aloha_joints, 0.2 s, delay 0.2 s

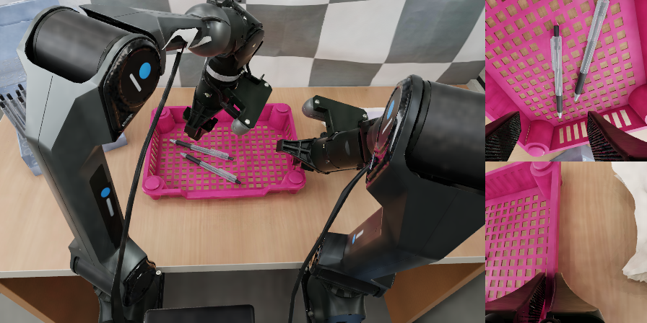R joints -21 78 -18 66 31 -73, 239 -132 43, 50 34 -80, 4 -93 -37, 7. L joints -34 100 -66 20 67 72, 294 54 90, 12 29 -95, -93 38 0, 59. Camera -192 1 581, 62 -3 -78, -2 -100 2
[-0.589, 1.738, -1.158, 0.353, 1.168, 1.251, 0.59, -0.360, 1.363, -0.318, 1.154, 0.534, -1.278, 0.07]

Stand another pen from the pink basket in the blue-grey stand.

[-0.561, 1.814, -1.064, 0.385, 1.014, 1.208, 0.19, -0.363, 1.371, -0.317, 1.136, 0.541, -1.263, 0.01]
